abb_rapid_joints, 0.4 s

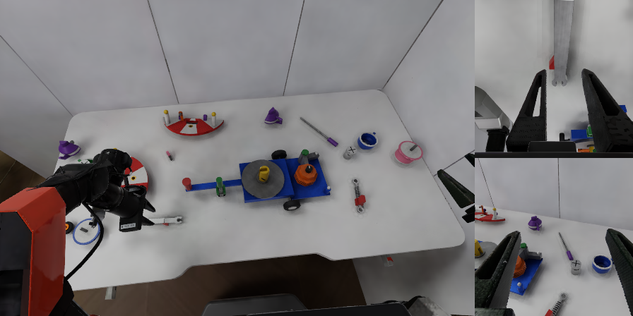R joints -52 67 -19 -60 72 13, 250 -367 292, 93 35 1, 35 -94 0, 70. L joints -2 109 -70 48 -16 -91, 289 271 59, 0 -27 -96, 100 -3 1, 28. Camera 73 61 688, 51 -5 -86, -9 -100 0
T_ROB_R: MoveAbsJ [-51.8,67.1,-18.7,-60.1,72.0,12.9], vmax, fine, tool0;
T_ROB_R: g_MoveTo 69.7;
T_ROB_L: MoveAbsJ [-1.8,109.1,-69.9,48.3,-15.8,-91.0], vmax, fine, tool0;
T_ROB_L: g_MoveTo 28.2;

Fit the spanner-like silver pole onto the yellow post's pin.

T_ROB_R: g_MoveTo 70.1;
T_ROB_L: MoveAbsJ [-4.2,111.7,-61.7,36.8,-15.2,-93.4], vmax, fine, tool0;
T_ROB_L: g_MoveTo 27.8;
